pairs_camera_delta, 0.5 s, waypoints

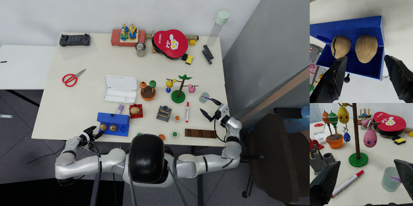R 281 10 908, -67 -62 42, 74 -63 25, 82. L -316 151 949, 41 -28 86, -89 -34 31, 56. Camera 1004, 0 -35 -94

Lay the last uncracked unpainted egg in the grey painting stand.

R: position x=+0 y=-1 z=+0 rotation rx=+0.0 ry=+0.1 rz=-0.1 grip=+1 | L: position x=+7 y=-5 z=+18 rotation rx=+0.1 ry=+0.3 rz=-0.6 grip=-6
